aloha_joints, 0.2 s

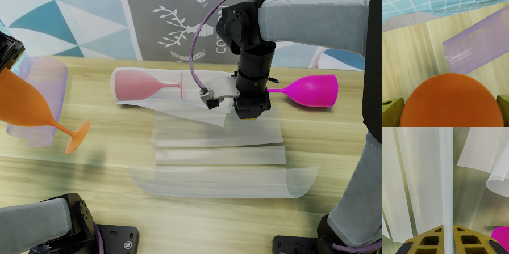R joints 28 104 74 -62 0 -68, 282 -82 78, -2 -1 -100, 99 10 -2, 4. L joints 21 68 76 -79 -20 -51, 192 364 253, 16 44 -88, 96 -26 5, 82. Camera -84 -5 568, 55 7 -83, 7 -100 -4
[0.368, 1.185, 1.334, -1.386, -0.358, -0.891, 0.87, 0.485, 1.808, 1.288, -1.076, 0.003, -1.185, 0.04]

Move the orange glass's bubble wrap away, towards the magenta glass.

[0.379, 0.950, 1.202, -1.236, -0.092, -0.485, 0.72, 0.272, 1.719, 1.174, -1.040, 0.001, -1.406, 0.00]
